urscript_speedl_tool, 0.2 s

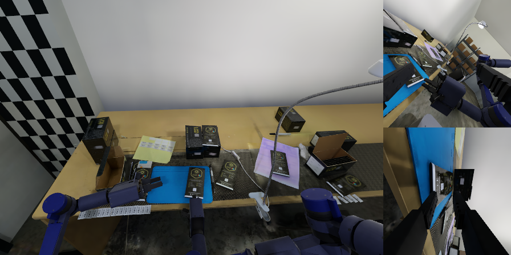R 15 700 350, -6 31 95, -1 -95 31, 20. L -121 539 337, 94 0 33, 24 -70 -67, 82. Base. Camera 744, 0 64 77, 100 -1 0

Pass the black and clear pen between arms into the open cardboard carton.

speedl(in_tool([0.001, 0.034, -0.013, 0.00, 0.00, 0.00]), a=5) # right
rq_move(190) # right
speedl(in_tool([0.000, 0.000, 0.000, 0.00, 0.00, 0.00]), a=5) # left
rq_move(0) # left
set_base([0.000, 0.000, 0.00])
